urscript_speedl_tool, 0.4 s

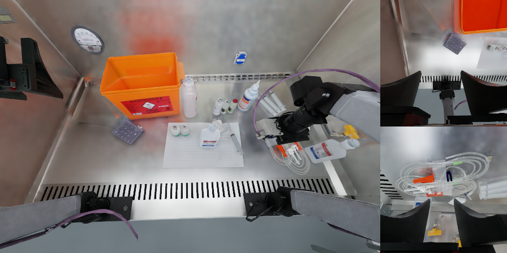R 381 470 197, 10 100 2, -13 -1 99, 51. L -363 248 210, 0 88 47, 100 -2 4, 87. Camera 559, 0 90 44, 100 0 0

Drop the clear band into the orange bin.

speedl(in_tool([0.000, -0.001, 0.011, 0.02, -0.02, -0.09]), a=5) # right
rq_move(105) # right
speedl(in_tool([0.000, 0.000, 0.000, 0.00, 0.00, 0.00]), a=5) # left
rq_move(0) # left
